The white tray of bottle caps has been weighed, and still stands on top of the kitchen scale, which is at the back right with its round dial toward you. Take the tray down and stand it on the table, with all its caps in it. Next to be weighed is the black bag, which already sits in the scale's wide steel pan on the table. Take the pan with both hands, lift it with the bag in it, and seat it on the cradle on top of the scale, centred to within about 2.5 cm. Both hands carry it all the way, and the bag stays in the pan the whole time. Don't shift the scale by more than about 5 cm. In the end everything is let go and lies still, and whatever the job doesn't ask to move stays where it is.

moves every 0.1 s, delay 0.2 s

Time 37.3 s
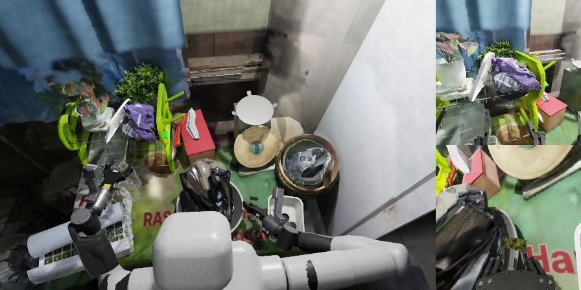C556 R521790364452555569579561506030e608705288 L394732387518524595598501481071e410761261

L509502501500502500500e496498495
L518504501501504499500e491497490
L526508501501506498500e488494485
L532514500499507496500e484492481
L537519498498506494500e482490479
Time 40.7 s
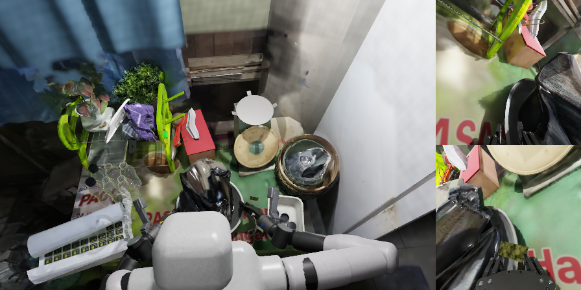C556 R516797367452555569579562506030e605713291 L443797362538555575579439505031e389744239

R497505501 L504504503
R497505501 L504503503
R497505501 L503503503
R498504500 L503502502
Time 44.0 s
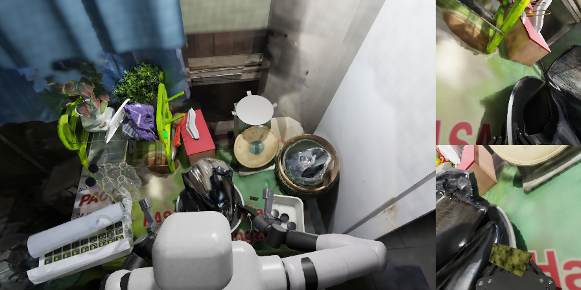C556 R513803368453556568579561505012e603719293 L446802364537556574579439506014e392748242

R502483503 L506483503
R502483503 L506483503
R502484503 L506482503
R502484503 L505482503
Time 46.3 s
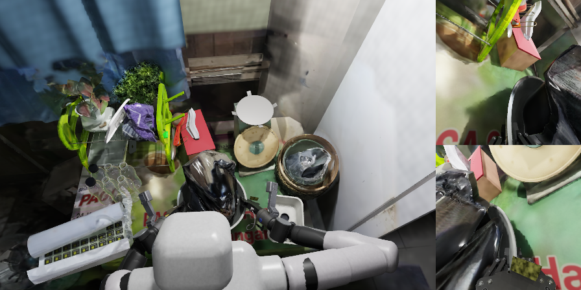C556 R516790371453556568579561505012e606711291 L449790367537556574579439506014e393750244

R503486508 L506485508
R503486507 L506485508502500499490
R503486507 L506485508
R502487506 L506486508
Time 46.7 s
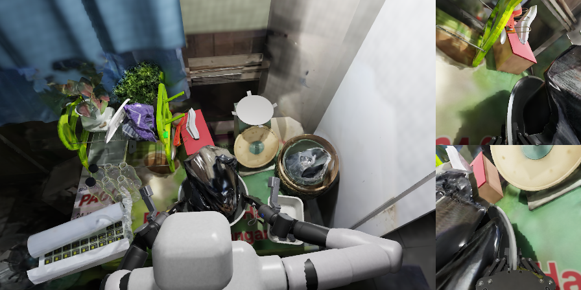C556 R518785375453555569579561505012e607708291 L450785370537555575579439505014e394752247

R501492504 L504490506
R501492504501500500490 L504490505
R502491504 L505489505
R502487506 L506486508501501500490
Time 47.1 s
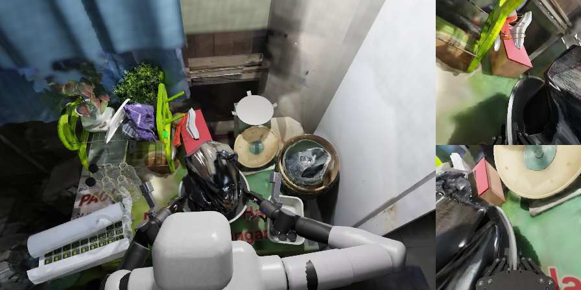C556 R519781377453555569579561505012e607706290 L451781373537554575579439505014e395753250

R503486506 L506485508
R503486506 L506485508
R502487506 L506486508
R502487506501500500490 L505486508
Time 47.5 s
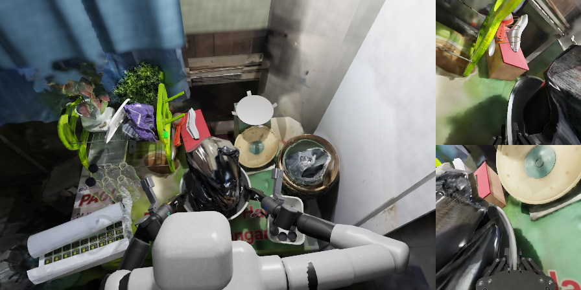C556 R520776380453555569579561505012e608703289 L453776376538555575579439504014e396755254

R502487506 L505486508
R501491503 L504490505
R501491503 L504490505
R501490504 L505489505
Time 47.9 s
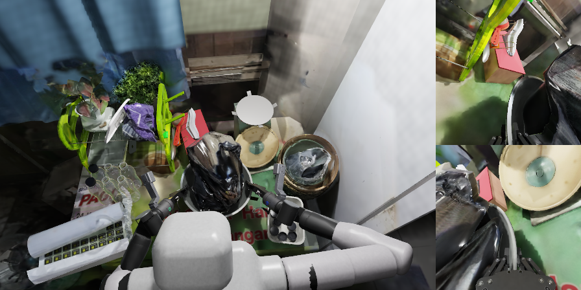C556 R522771382454554570579561505012e608701289 L454771379538554575579439504014e398757258

R502487506 L505486507501501499490
R502486506 L506486508
R502487506 L506486508
R502487506501500500490 L506486508
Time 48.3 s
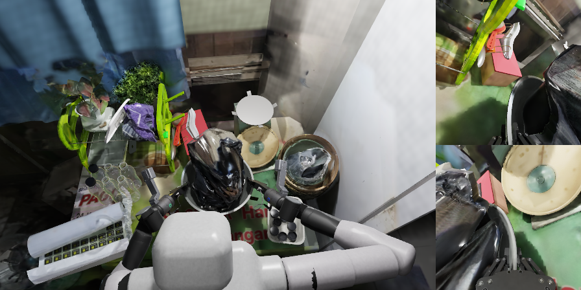C556 R523768384454555570579561505012e608699288 L455767380538554575579439504014e400758261

R503487505 L506486507
R503487505 L506486507
R501491503 L504491505
R501491503 L504491505501501500490
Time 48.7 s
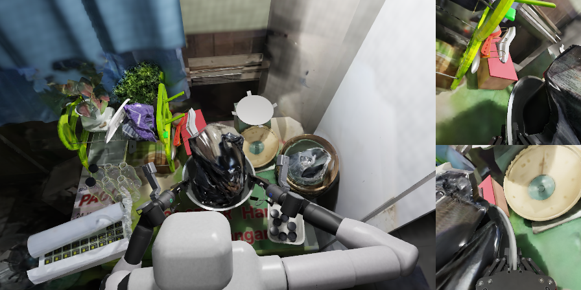C556 R525762387454554570579561505012e609698287 L457762384538554575579439503014e402759267

R502491504 L505490506
R503488506501500501490 L506487508
R503487505 L506487508
R503487505 L506487507
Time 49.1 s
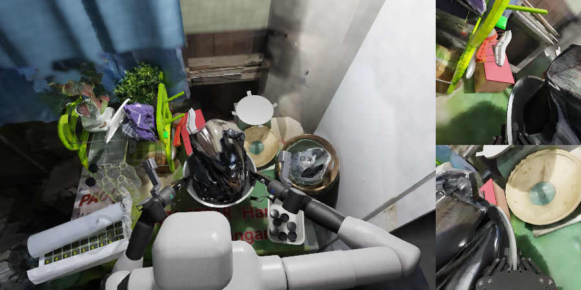C556 R525759389454554571579561505012e609696287 L458758386538554575580439503014e403759271

R502487506 L506487507
R503487506 L506488508501501499490
R503487506 L506487508
R501492504 L505492504
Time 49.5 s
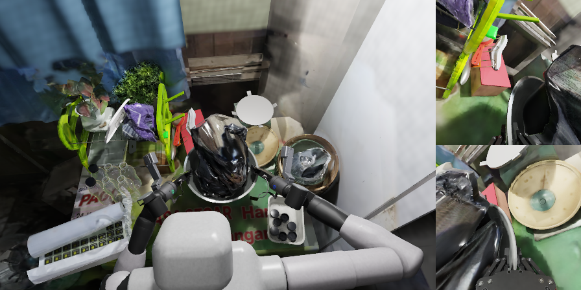C556 R527753391454553571579561505012e609695286 L460752389539553575579439502014e406760278

R502492504 L505492505
R503491505500501500490 L507491506
R504488506 L507487507
R504487506 L507487507
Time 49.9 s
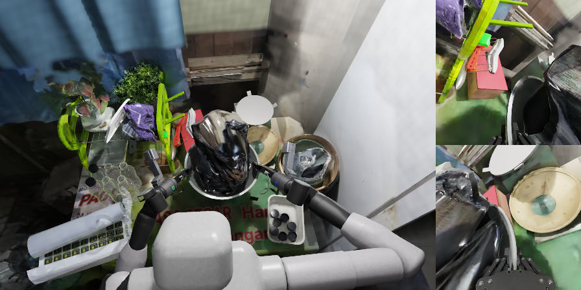C556 R528749393454553571579561505012e609694286 L461749391539553575579439502014e407760282

R504487507 L507488508
R504487507 L507488508
R503487507 L507488508e499494517
R503487507 L507487508e497493517
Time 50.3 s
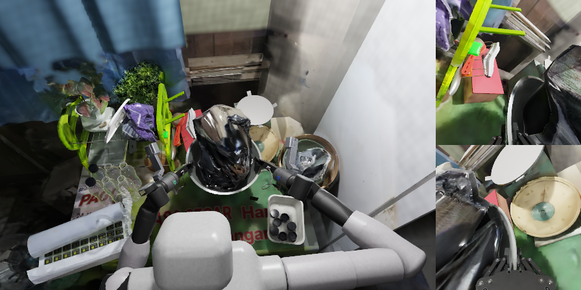C556 R530744396455553572579561505012e609694286 L463744394539553575579439501014e409759288

R501492504 L504492505
R501493504 L505493505
R503492505 L506492507500501499490
R503489508 L507489509
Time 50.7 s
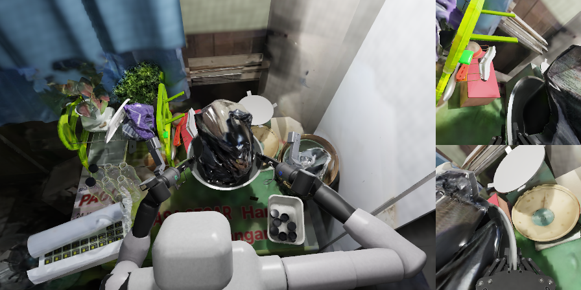C556 R532741398455553572579561505012e609694286 L464740396539553576579439501014e409757293

R503489508501500500490 L507488509e496491517
R504489508 L508488509e494490518
R504489507 L507488509
R503489507 L507488509
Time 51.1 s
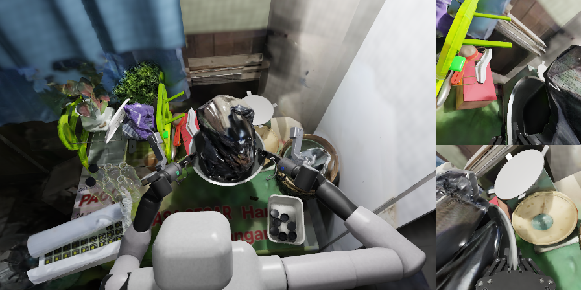C556 R534737401455553572579561505012e609694287 L466736399540552575579439501014e409755299

R503489507 L507488509501501500490
R501493505 L505492506e492491511
R502495505 L505494506e490489512
R503494507 L506493509
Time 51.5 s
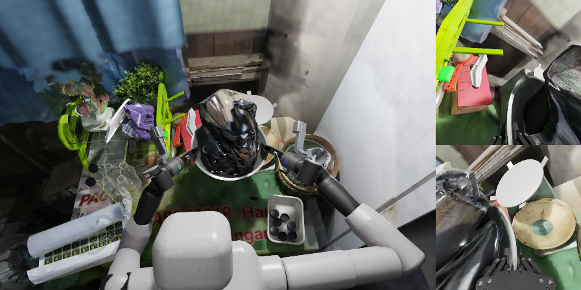C556 R536732404456552573580560505012e609695288 L468732403540552576579439500014e409751305

R504491509500500501490 L507490511
R504491509 L508490511
R504491509 L508490511e495487515
R504491510 L508490511e492485516
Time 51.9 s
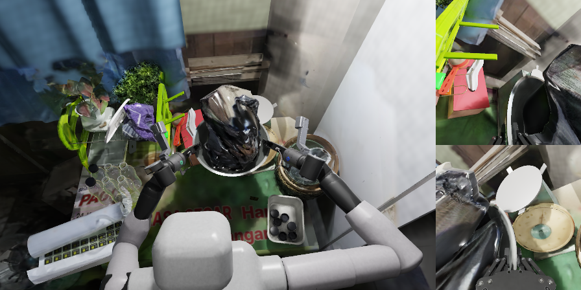C556 R538729408456552573579560505012e608696289 L471729406540552576579439499014e407748310

R503491510501500501490 L507489512
R504491509 L507490511
R502494505 L505494507
R502495506 L505495508e493489509
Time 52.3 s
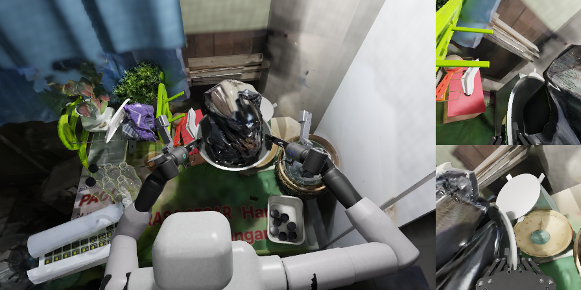C556 R541726411456552573580560505012e608697291 L473726410540552576579439499014e407743315

R503495509 L507495510e493486511
R504493511 L507492513501501500490
R504493511 L507492513
R505494511 L508492512
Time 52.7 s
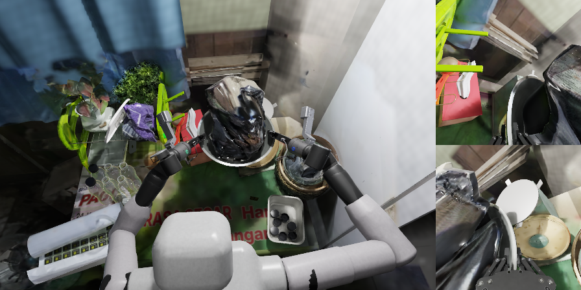C556 R543724415456552573580560505012e607698293 L475724413541552575579439499014e406740319

R505493511 L508492512
R505493511501501501490 L508492513e499486511
R505493511 L508492513e497485511
R501496507 L504494509
